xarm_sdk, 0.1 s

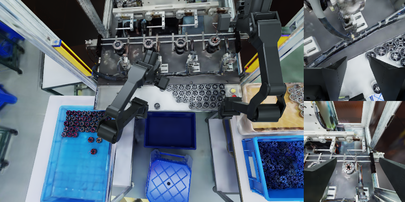R 349 -219 416, 76 2 -64, 2 -100 -1, 86. L 167 150 226, 31 -13 -94, -43 -90 -1, 44. Camera -187 64 1022, 28 11 -95, 3 -99 -11
right.set_servo_cartesian([349.3, -219.0, 416.0, -179.5, -49.9, 0.6])
right.set_gripper_position(848)
left.set_servo_cartesian([167.1, 150.0, 226.4, -179.1, -19.8, -25.8])
left.set_gripper_position(432)

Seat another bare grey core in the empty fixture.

right.set_servo_cartesian([349.3, -219.0, 416.2, -179.6, -50.0, 0.7])
left.set_servo_cartesian([155.8, 120.2, 201.5, -179.7, -18.5, -34.0])
left.set_gripper_position(442)
